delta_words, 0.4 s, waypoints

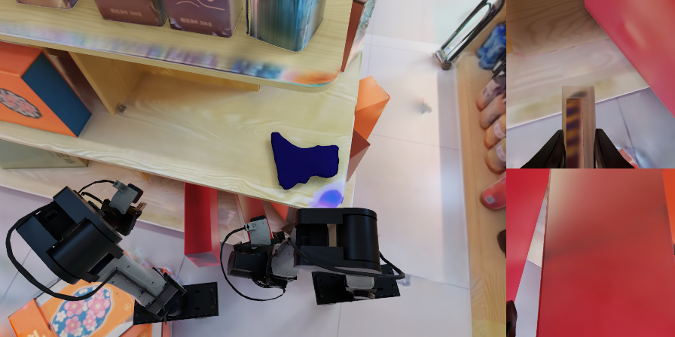R -6 907 243, -17 75 63, 96 -1 28, 97. L -370 873 322, 24 83 51, 88 4 -48, 21. Camera 1103, -2 88 47, 100 2 0

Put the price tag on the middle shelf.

R away 1 tipaway 0 open 1 L right 3 up 96 near 9 tipnear 2 ccw 24 tipright 3 close 16
